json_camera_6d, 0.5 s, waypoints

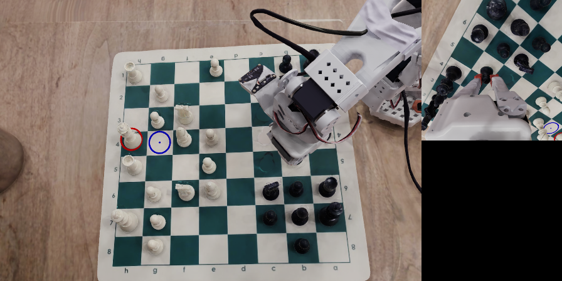R 105 18 535, 10 32 94, -80 58 -12, 11. Camera 558, -10 -35 -93
{"arm": {"position": [0.105, 0.018, 0.535], "rotation": [0.586, 0.746, -0.315, -0.805, 0.582, -0.118], "gripper": 0.011}}

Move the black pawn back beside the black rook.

{"arm": {"position": [0.109, 0.023, 0.543], "rotation": [0.593, 0.742, -0.314, -0.801, 0.583, -0.135], "gripper": 0.025}}
